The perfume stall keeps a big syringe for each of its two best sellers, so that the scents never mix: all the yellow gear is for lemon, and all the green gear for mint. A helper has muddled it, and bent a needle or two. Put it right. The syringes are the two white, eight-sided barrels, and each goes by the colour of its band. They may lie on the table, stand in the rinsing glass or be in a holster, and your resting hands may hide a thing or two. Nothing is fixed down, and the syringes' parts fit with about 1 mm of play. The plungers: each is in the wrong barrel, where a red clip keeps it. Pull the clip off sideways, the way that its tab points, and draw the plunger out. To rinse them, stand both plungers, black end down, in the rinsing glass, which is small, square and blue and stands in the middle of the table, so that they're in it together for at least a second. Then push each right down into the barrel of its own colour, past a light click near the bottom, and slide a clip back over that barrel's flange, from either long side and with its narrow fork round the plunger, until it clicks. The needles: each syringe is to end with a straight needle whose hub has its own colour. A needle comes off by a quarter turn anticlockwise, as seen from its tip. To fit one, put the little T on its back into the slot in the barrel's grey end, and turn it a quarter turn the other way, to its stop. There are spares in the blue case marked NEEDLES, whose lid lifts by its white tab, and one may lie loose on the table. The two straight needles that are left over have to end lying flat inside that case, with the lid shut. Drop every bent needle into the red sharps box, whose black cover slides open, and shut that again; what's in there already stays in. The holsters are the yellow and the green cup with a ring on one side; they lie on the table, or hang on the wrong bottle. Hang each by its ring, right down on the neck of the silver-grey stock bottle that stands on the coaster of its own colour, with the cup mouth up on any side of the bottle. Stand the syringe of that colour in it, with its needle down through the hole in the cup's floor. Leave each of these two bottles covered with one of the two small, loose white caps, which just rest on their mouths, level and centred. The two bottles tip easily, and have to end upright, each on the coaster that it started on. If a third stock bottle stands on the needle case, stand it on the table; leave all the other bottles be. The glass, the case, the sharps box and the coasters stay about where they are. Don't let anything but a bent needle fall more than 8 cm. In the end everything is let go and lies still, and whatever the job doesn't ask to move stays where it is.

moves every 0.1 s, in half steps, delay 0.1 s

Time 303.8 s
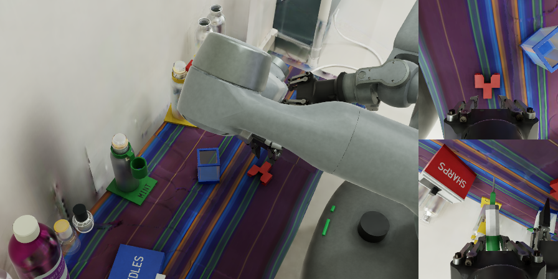C552 R531737463415545529487536408025e644675512 L534766439513598515420501560035e505630366

L505534507e495538503
L505526507e495534497
L503518507
L499508506502500500464
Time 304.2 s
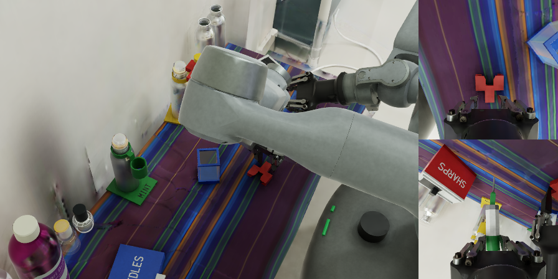C552 R531737463416545529487536408025e644675512 L536773440513598514420502560035e505636368

L499502504502500500464
L502498502502500498476
L502498500502500498483
L502500498500500500483
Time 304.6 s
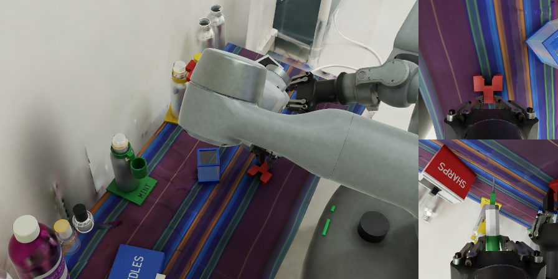C552 R531737463416545529487536408025e644675512 L535773441513598515420501560017e505637367

L504500499500500500483
L504490501
L504478501
L494456509503498496490
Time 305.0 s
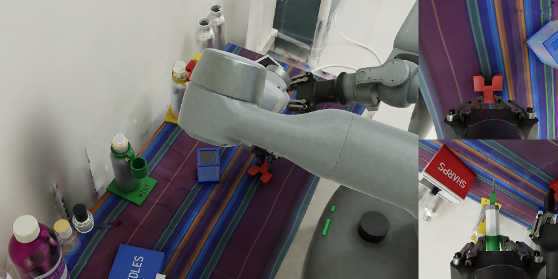C552 R531737463416545529487536408025e644675512 L535772440512598515420501560017e504636367

L487440516503496495490
L470428535506490491490
L459422549508486489490
L443420560511482488490
